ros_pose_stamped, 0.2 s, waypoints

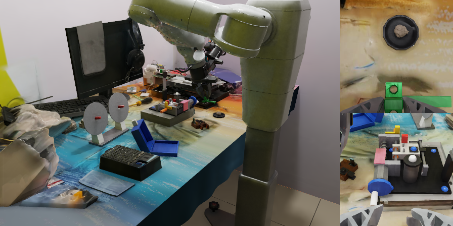R 385 -236 169, 4 83 -56, 100 -6 -1, 26. L 273 -84 112, -10 -34 -94, -100 5 9, 13. Camera -335 999 522, 55 -75 -36, -81 -59 -1
right_pose: {position: {x: 0.3851, y: -0.2360, z: 0.1686}, orientation: {x: -0.643, y: -0.606, z: -0.339, w: 0.324}}
right_gripper: {position: 0.0260}
left_pose: {position: {x: 0.2728, y: -0.0837, z: 0.1118}, orientation: {x: 0.684, y: -0.708, z: 0.090, w: 0.155}}
left_gripper: {position: 0.0134}

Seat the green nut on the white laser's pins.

right_pose: {position: {x: 0.3853, y: -0.2360, z: 0.1680}, orientation: {x: -0.643, y: -0.606, z: -0.339, w: 0.324}}
right_gripper: {position: 0.0261}
left_pose: {position: {x: 0.3691, y: -0.0389, z: 0.1294}, orientation: {x: 0.689, y: -0.702, z: 0.090, w: 0.152}}
left_gripper: {position: 0.0000}
